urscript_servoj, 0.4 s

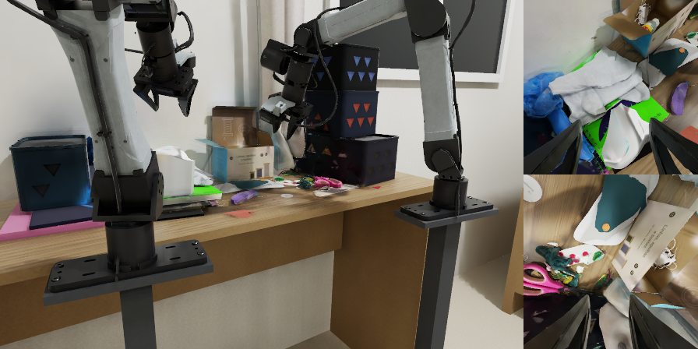R joints 35 101 85 -53 10 -92, 349 -98 149, 38 6 -92, 75 57 35, 40. L joints -21 67 62 -45 0 15, 302 198 218, 60 -21 -77, -52 -84 -17, 67. Camera -485 322 251, 89 -38 -23, -40 -92 0
servoj([0.6146, 1.7653, 1.4793, -0.9234, 0.1670, -1.6063]) # right
rq_move(150) # right
servoj([-0.3615, 1.1781, 1.0813, -0.7873, -0.0074, 0.2607]) # left
rq_move(80) # left

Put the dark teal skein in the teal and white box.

servoj([0.6232, 1.7024, 1.2821, -0.8570, 0.2415, -1.8225]) # right
rq_move(137) # right
